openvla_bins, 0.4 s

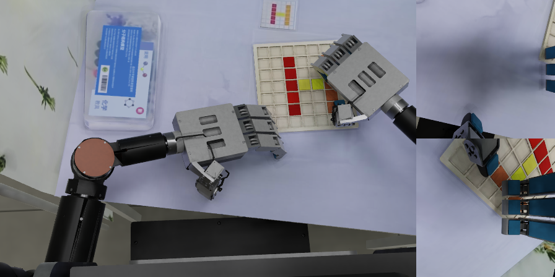R 287 -102 958, 25 11 96, 12 98 -15, 17, tips -99 -68 134, -90 -97 126, -65 -114 123, -39 -129 119. L 33 68 892, -14 40 91, 66 -65 39, 142, tips -105 37 147, -155 202 129, -125 219 128, -94 234 127. Camera 907, 0 -28 -96

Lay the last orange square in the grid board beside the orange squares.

123 129 118 128 128 128 37 128 128 128 128 128 128 128 128 128 128 128 128 128 128 128 128 128 128 249 128 128 128 128 128 128 128 128 128 128 128 128
